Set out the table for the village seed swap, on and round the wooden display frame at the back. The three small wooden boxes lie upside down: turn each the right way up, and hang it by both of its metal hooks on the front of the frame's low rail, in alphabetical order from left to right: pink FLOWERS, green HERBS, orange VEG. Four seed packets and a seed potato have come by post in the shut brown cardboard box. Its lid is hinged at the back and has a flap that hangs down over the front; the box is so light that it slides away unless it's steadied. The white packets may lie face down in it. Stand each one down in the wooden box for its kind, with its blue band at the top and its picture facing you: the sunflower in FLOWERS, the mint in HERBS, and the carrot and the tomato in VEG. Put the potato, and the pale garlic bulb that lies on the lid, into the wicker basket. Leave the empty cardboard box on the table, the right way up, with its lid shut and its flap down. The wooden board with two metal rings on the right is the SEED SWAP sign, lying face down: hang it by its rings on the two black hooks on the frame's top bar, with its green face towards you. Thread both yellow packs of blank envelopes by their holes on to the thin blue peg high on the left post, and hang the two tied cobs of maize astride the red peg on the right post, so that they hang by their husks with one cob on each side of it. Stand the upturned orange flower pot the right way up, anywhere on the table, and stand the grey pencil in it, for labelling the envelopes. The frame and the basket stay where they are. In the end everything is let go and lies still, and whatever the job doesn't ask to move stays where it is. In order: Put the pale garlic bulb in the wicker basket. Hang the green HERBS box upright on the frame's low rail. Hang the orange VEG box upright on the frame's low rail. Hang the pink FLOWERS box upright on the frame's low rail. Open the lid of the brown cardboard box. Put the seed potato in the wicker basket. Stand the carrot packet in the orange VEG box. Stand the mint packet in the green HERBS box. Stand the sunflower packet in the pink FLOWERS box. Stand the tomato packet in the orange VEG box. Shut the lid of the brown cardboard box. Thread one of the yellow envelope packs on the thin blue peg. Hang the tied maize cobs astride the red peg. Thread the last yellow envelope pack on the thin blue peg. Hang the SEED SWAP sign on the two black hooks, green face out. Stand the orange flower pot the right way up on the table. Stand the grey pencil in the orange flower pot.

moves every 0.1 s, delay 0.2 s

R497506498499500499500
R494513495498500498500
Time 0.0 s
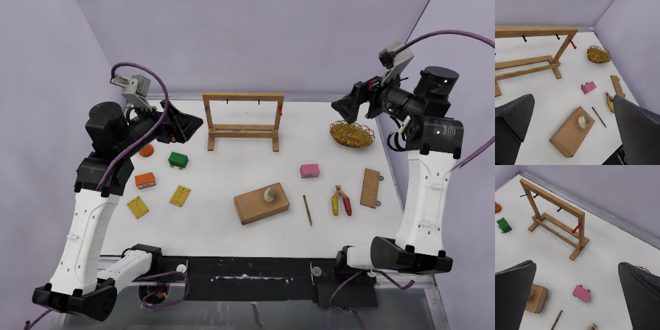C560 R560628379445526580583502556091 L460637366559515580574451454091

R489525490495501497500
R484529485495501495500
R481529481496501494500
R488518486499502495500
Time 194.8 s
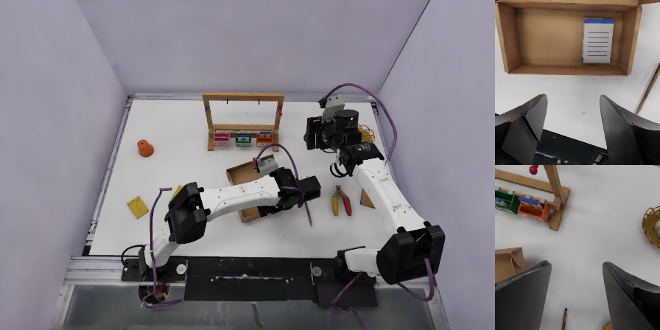C560 R553685387477552582596501526056 L516716340482587546592498540062

R503502483510486502500 L513516513
R500499486509487502500 L509512511
R499497489508488502500 L506510509
R498498489507490502500 L503509507
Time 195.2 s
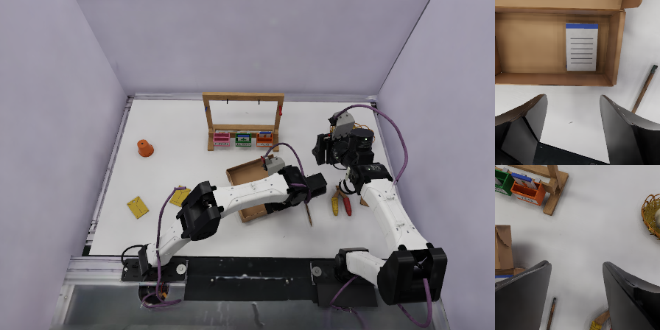C560 R560691380471549583595501532056 L521721343481587546592499540062

R497497490507490501500 L503509506
R496496491507491501500 L503509506
R496496491506492501500 L503509506
R496495492506492501500 L503509506
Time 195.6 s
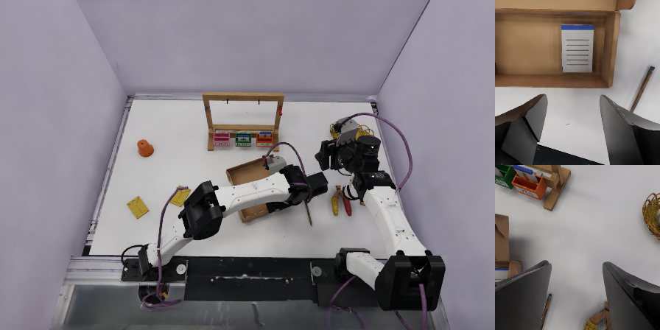C560 R562694378467546582593501536056 L522721344481587546592499540062

R496495492505493501500 L503509506
R496496492505493501500 L502508505
R495495493504493501500 L502508505
R494494495504494501500 L502508505
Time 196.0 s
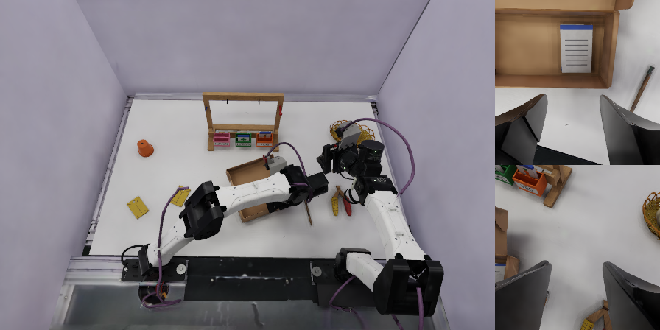C560 R563695376466545583592500538056 L522722344481587546592499539062

R493493496504494501500 L502508505
R492493497504494501500 L501507505
R492493496504495501500 L500505503
R493493497504495502500
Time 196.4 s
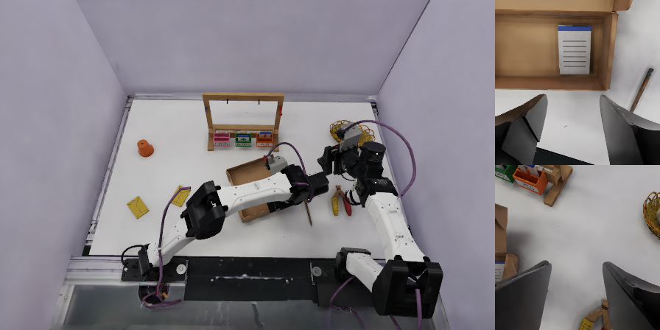C560 R564695375465544582592500540056 L523723345480587546592500540062

R494494497503496501500
R496495499502497501500
R498498499
hold
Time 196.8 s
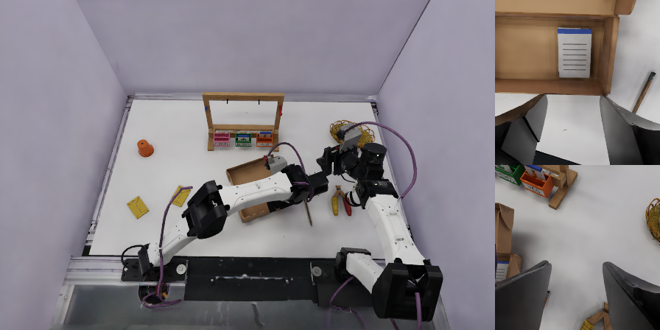C560 R562694375461541582590499543056 L523724346480587545592500540062

hold
hold
hold
L499505503
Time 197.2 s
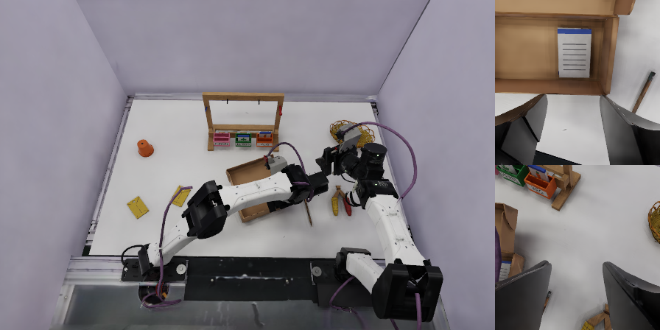C560 R562694375460541582590500544056 L523724346480587545592500540062

L497510507
L495517511
L493522514
L494520514
L498516513
L500513510502501498500
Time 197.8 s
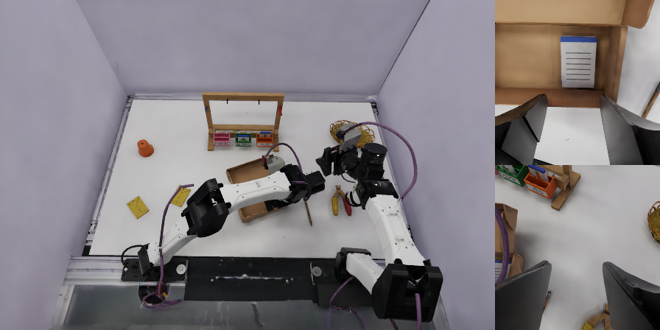C560 R562694375460541582590500544056 L520728348478587544591503540062

L500511508
L499511508
L498509509
L498506508
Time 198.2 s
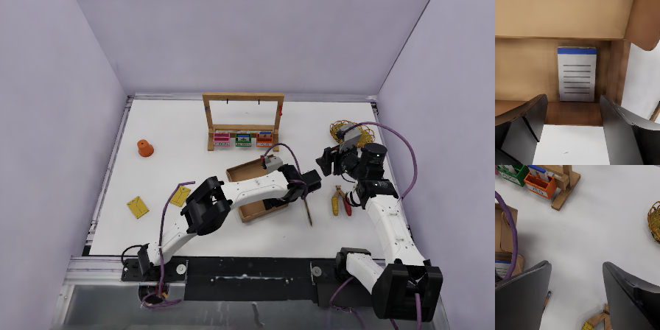C560 R562694375460541582590500544056 L520732350478587545592502540062

L498507507
L498507506
L498506505
L497505504
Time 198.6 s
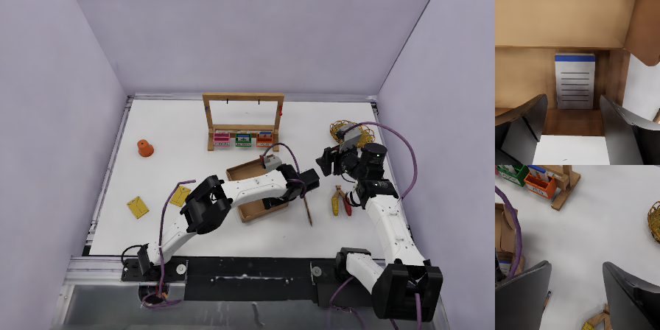C560 R562694375460541582590500544056 L520734352479587545592501540062

L497503503
L497503503
L498502502
L498502502
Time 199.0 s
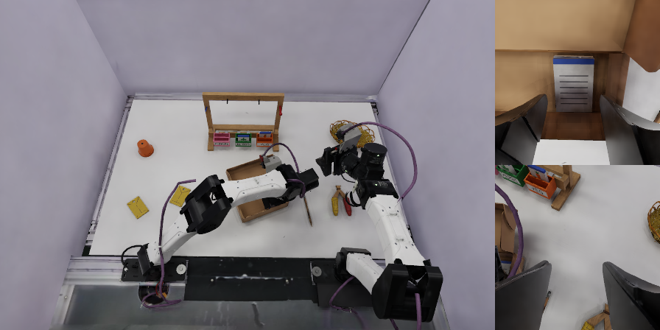C560 R562694375460541582590500544056 L520735353480587545592501539062

L498501502
L499500502
L500498502
L500497501
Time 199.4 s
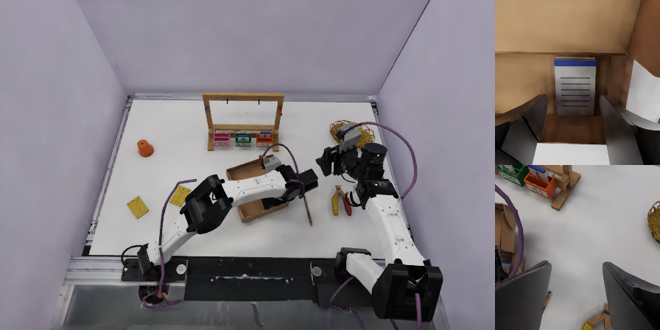C560 R562694375460541582590500544056 L519736353479587545592501540062

L500497501
L500497500
L501496500
L501496500
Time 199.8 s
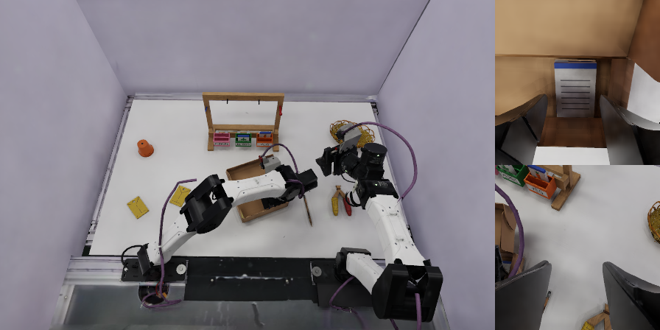C560 R562694375460541582590500544056 L519736353479586546592501540062

L501496500
L501497500
L501497500
L501497500
L501497500
L501497500
L501497500
L501497500
L501497500
L501497500
L501498500
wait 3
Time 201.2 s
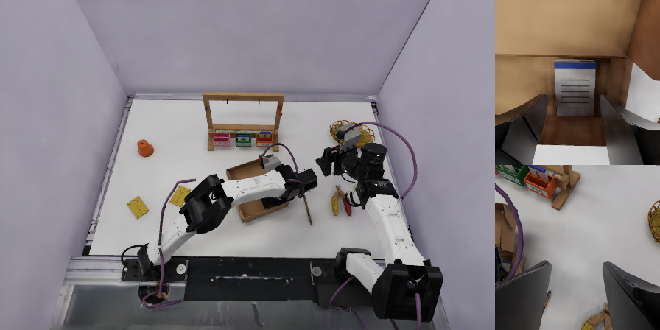C560 R562694374460541582590500544056 L519736353479586546592501540062

hold
L501501500
L501503500
L501504500
L501506500
L501507500
L501507500
L501507500
L501507500
L500508499
L500508499
L499507499
L498507498
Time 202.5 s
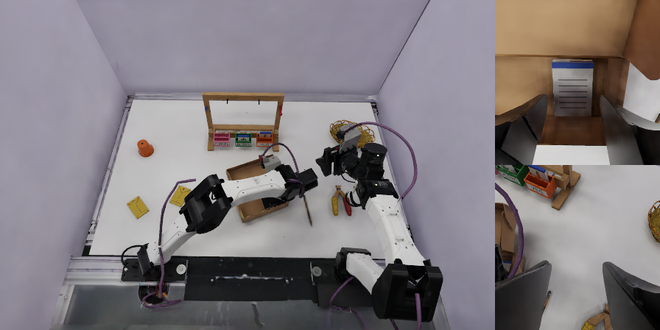C560 R562694374460541582590500544056 L520736354480586546592500540062

L497507498
L497507498
L497506498
L498505498
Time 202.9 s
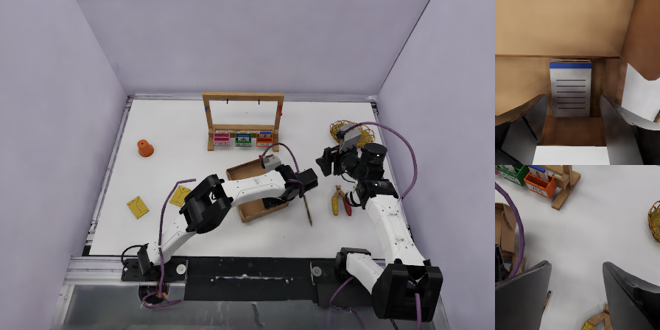C560 R562694374460541582590500544056 L520736354481586547592499540062

L499504499
L500503499
L500503500
L500503500
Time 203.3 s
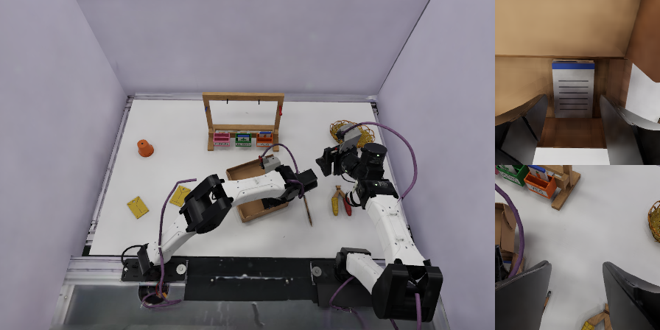C560 R562694374460541582590500544056 L519737353480586546592500540062

L500503500
hold
hold
hold
hold
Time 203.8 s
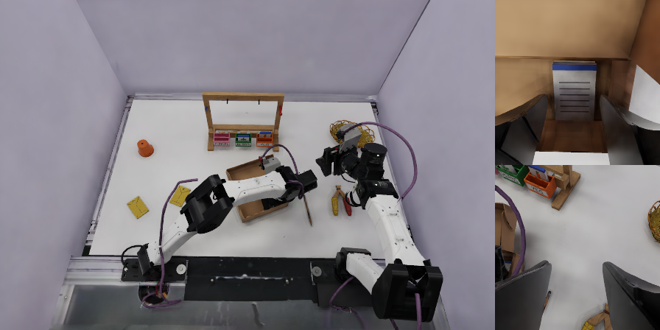C560 R562694374460541582590500544056 L519738353479586546592501540062

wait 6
R497498501499498503500 L501498500500500499470
R495496502497495505500 L500498500500500499470
R490492503495490510500 L500491499500500499478
R483487504493485515500 L501484498500500499489
R478485503492482518500 L502469496500500499489
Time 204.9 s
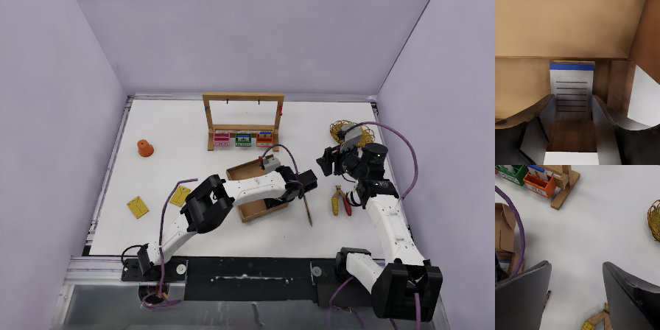C560 R562694375459541582590501544056 L519738353479586546592501540043

R476484500491481520500 L502456495500500498489
R477487497492483517500 L499457494
R476486496492482518500 L493458496501504496490
R474486495491481520500 L490457497502508493490
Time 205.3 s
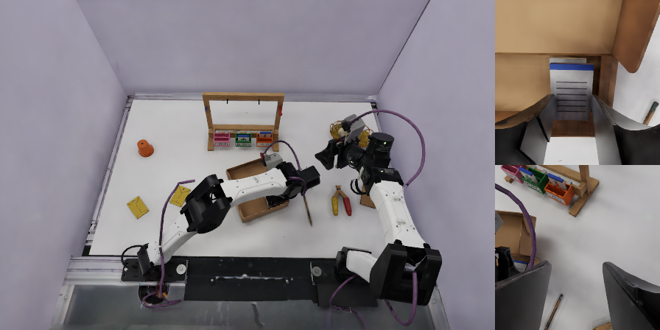C560 R560690378445540574583516553056 L521731354481586547592499540043

R471485497490479522500 L488454502504514487490
R468485497490479523500 L491453509505518481490
R463486495489478523500 L495458514506521477490
R459486495490478524500 L499463519506522476490
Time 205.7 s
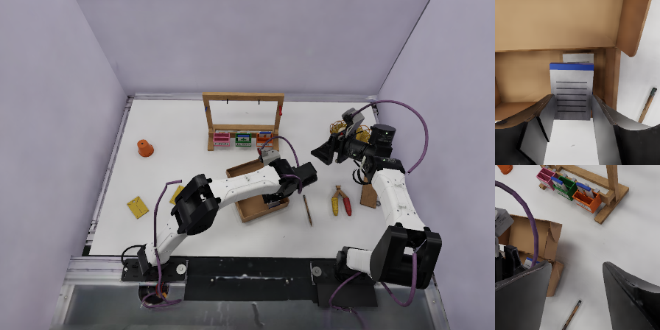C560 R554687379430535562571533562056 L517723352486586549594497533043

R453486496492477524505 L503467519506524475490
R447486496493476524505 L506467516507525475490
R444487496493477523507 L507465515507526474490
R444490495493477523500 L507461515508526473490
